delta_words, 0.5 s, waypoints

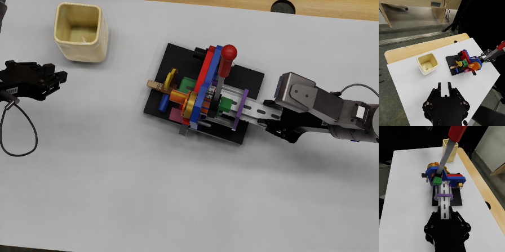R 136 988 229, -66 72 23, 32 -2 95, 26. L -219 915 277, 59 70 40, 77 -34 -54, 22. Camera 1087, 0 98 20, 100 0 0

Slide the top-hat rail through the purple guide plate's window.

R left 13 up 1 away 4 tipleft 1 close 26 L right 0 tipaway 1 open 1
